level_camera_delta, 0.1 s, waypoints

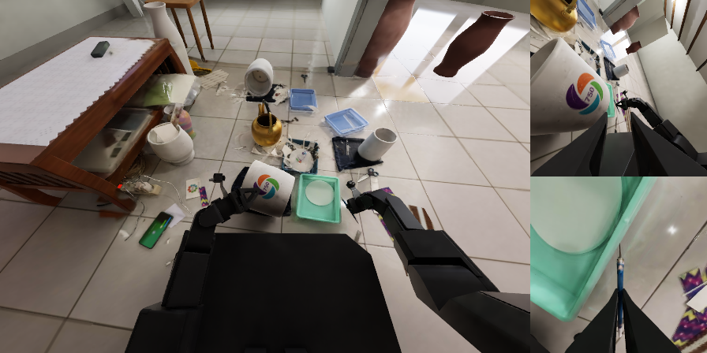R 416 708 239, -8 99 13, 94 4 33, 6. L -34 457 206, 76 26 59, 47 -85 -23, 33. Base. Camera 772, 0 86 50, 100 0 0

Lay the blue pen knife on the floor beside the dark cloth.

R489477504499501508494 L500500500500500501501 B500500501
